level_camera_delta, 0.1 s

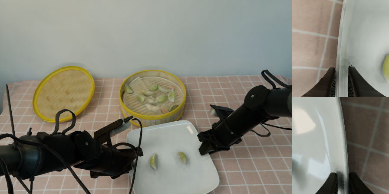R 163 508 261, -43 90 -6, 88 44 18, 11. L -61 503 212, 36 90 23, 89 -41 22, 11. Camera 547, -2 72 69, 100 3 0

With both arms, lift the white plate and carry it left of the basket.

R479445492502499500489 L479448490502500499489
